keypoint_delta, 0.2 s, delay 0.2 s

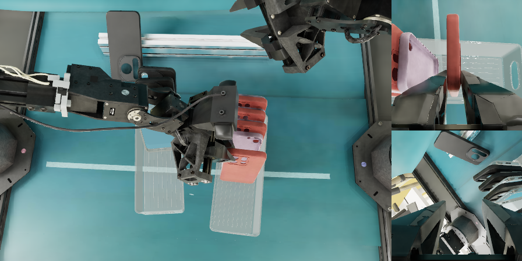R 63 427 288, -49 75 44, 46 65 -60, 34. L 48 608 135, 68 71 -21, -12 -17 -98, 11. Camera 790, -2 96 28, 100 2 0

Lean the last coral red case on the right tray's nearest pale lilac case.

R493493492502492510503496516 L498511504501503512499499492
